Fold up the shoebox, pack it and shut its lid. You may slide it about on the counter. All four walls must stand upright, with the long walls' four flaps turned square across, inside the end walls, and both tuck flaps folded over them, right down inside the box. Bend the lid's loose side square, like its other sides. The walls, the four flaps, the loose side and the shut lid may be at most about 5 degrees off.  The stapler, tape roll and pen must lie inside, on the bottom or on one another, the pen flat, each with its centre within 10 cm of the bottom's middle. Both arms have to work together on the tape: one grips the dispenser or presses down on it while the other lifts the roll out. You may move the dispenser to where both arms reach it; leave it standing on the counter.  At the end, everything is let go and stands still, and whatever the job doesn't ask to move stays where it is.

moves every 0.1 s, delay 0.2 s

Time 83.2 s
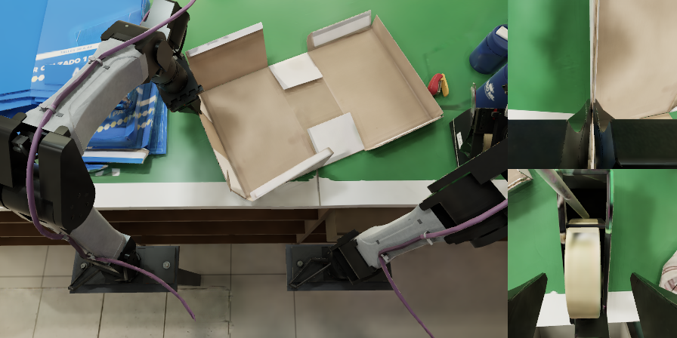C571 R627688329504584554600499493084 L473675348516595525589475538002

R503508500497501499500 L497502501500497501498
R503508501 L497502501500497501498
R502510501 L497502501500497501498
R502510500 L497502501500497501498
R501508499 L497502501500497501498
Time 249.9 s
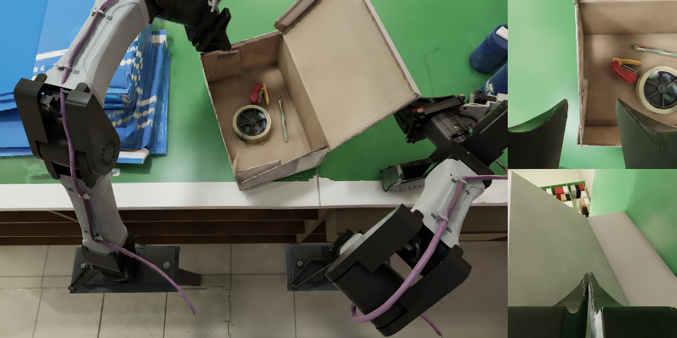C571 R568654345473533590507594467000 L492656378577559523529500404048

L504508510
L502509504
L502514504
L501525501
L500534496496500501500
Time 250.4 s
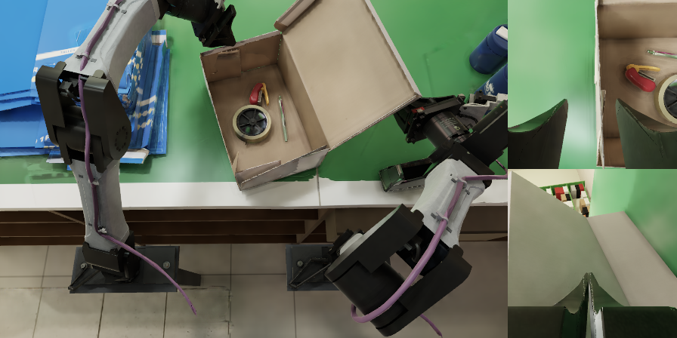C571 R568654345473533590507594467000 L494661385578558524529501404048

L499527495496500501500
L500525496497500500500
L500527496497500500500
L499529495496500501500
L499524494496500501500
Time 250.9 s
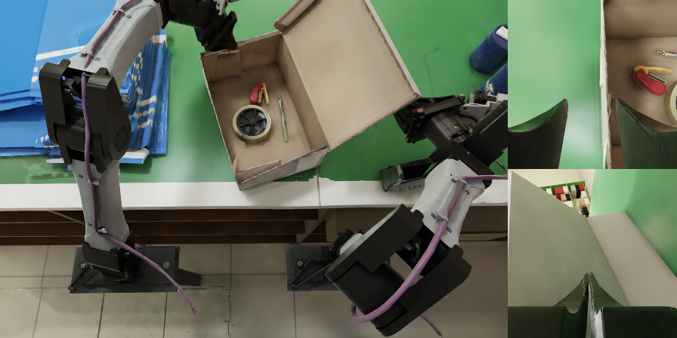C571 R568654345473533590507594467000 L494666386578557525529503404048

L499520495496500500500
L499518495496500501500
L499516498496500500500
L499516500496500500500
L498516502496500500500
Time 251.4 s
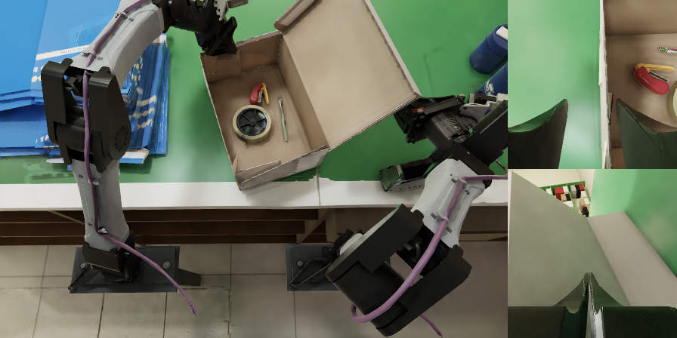C571 R568654345473533590507594467000 L494669385578557525529502404048

L498512504
L498507506
L499503507
L500503505
L501504503
